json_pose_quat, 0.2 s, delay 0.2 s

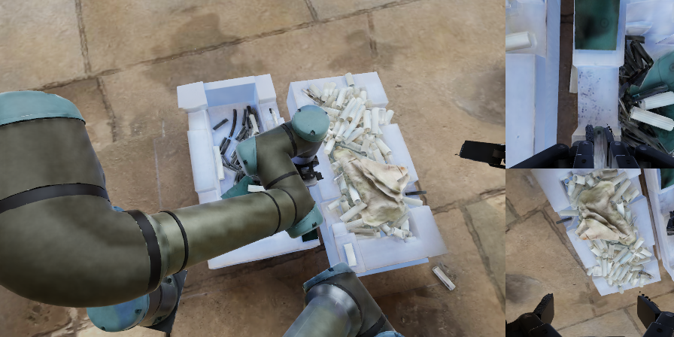R 374 -339 594, 48 1 -88, 1 100 2, 88. L 407 -42 224, -2 0 -100, -41 91 1, 13. Camera 107 15 1056, 33 7 -94, 20 -98 0
{"right": {"position": [0.374, -0.339, 0.594], "rotation": [0.249, 0.005, 0.968, 0.007], "gripper": 0.088}, "left": {"position": [0.407, -0.042, 0.224], "rotation": [0.009, 0.211, -0.977, -0.001], "gripper": 0.013}}

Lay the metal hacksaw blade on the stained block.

{"left": {"position": [0.407, -0.042, 0.217], "gripper": 0.032}}
